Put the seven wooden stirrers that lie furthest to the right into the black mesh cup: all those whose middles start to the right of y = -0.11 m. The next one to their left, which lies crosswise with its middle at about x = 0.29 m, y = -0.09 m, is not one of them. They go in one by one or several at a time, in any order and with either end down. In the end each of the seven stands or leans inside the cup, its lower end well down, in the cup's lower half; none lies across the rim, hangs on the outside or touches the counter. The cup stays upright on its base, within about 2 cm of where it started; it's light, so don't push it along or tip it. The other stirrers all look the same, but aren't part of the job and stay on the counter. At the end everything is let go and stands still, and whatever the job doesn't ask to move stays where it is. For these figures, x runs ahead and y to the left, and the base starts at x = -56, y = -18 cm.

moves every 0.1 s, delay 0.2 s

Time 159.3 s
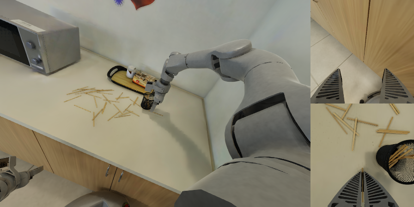C538 R544650407500600500515500599003e577526341 L403709312477585547589499545119e449605198 E467545

hold
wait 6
R500500500500500500507
hold
hold
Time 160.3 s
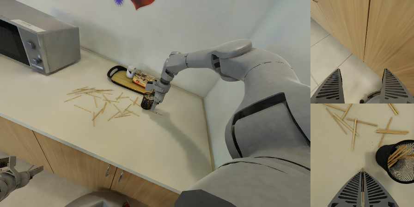C538 R544649407500600500515500599003e577526341 L403709312477585547589499545119e449605198 E467545

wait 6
R498490504500504501500
R497479508501508503500
R495467515502511506500
R493461518502513508500
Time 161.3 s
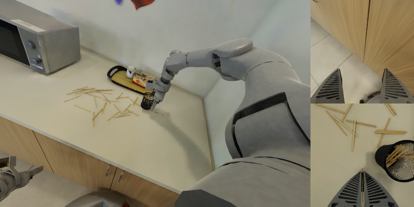C538 R544648407500600499517501599003e577525341 L403709312477585547589499545119e449605198 E467545

R492463521504513510500
R493468522505513511500
R493474523505511512500
R493478525506510512500
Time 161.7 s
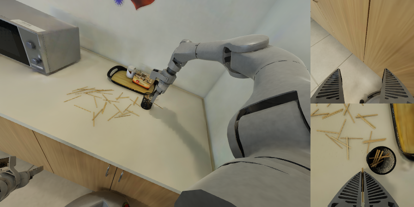C538 R540633415487599505536500593003e582521339 L403709312477585547589499545119e449605198 E467545

R494485522506508510500
R496491516505505508500
R495493513504504507500
R495493513504504506500
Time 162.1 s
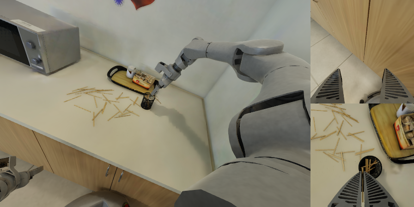C538 R537625423473595514547500588003e587522336 L403709312477585547589499545119e449605198 E467545

R495494513504503506500
R495494514504503507500
R495495514505504508500
R498498512504504506500
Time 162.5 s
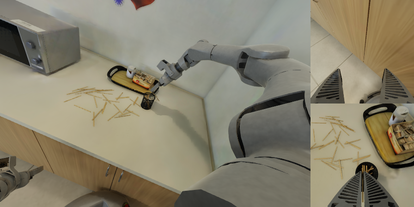C538 R534621428465591521552500586003e591523334 L403709312477585547589499545119e449605198 E467545

R497499511504503506500
R496498513506504508500
R496499512506504508500
R499501507503502505500
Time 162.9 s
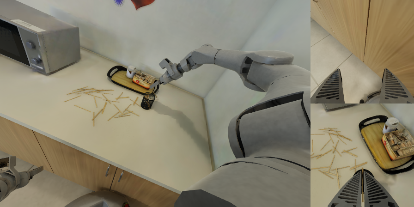C538 R532619434457585529556500583003e594526331 L403709312477585547589499545119e449605198 E467545

R498501508505503507500
R497500513508504510500
R500503508505503507500
R502507504506503508500
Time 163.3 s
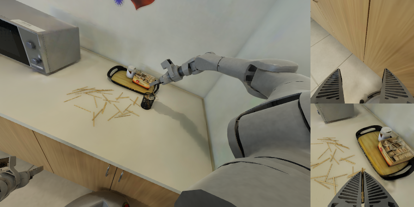C538 R531617438450577538560499580003e599529327 L403709312477585547589499545119e449605198 E467545

R501508504509503511500e515511484
R506515499508502510500e513511485
R505508501508500509500
R506513497506500508500
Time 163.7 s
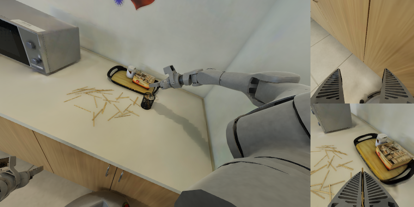C538 R531620440442566548563500578003e604534322 L403709312477585547589499545119e449605198 E467545

R509518493503500505500
R508518493503500504500
R508518494503500504500
R508521492503500504500
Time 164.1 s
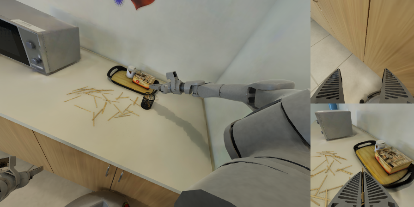C538 R532621440435554553563500578003e606538318 L403709312477585547589499545119e449605198 E467545

R506519493503500503500
R506521492502499503500e495504506
R505521492502499503500e493505507
R501513496504499502500
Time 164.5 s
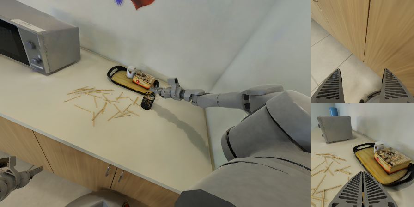C538 R535627438432547556564500577000e606541318 L403709312477585547589499545119e449605198 E467545

R500500500500500500500
R500500500500500500500
R500498502
R501504499
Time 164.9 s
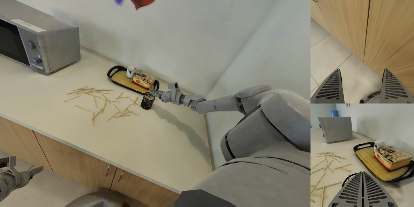C538 R535630438431544557564500577000e605542319 L403709312477585547589499545119e449605198 E467545

hold
hold
hold
R500497500500500500514
R500493499501500500514
